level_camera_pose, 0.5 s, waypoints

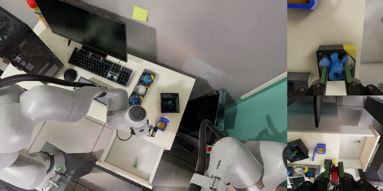R 289 821 5, -25 96 8, -30 0 -95, 12. L -28 1084 148, -2 100 1, -39 0 -92, 27. Camera 1147, 1 96 29, 100 -1 0
R572705251475596508470500405012 L493771287498600501461500408027

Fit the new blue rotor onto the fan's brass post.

R572705251475597508470500405000 L493773286499600500461500408000
